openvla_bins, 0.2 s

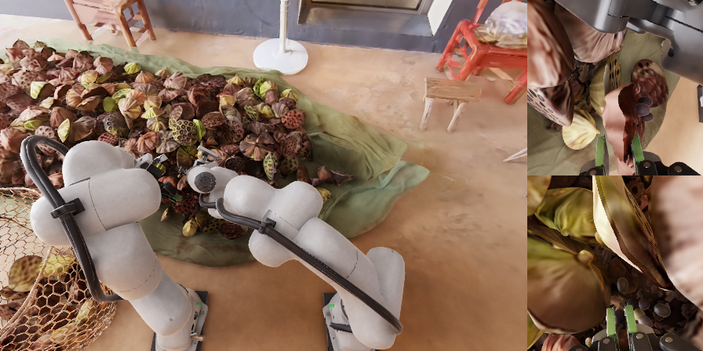R -314 -12 1243, -36 -10 93, 86 34 37, 11. L -342 92 1117, 66 53 53, 71 -21 -67, 24. Camera 1153, -1 -54 -84

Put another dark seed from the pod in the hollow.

127 127 132 128 128 128 0 128 128 128 128 128 128 0
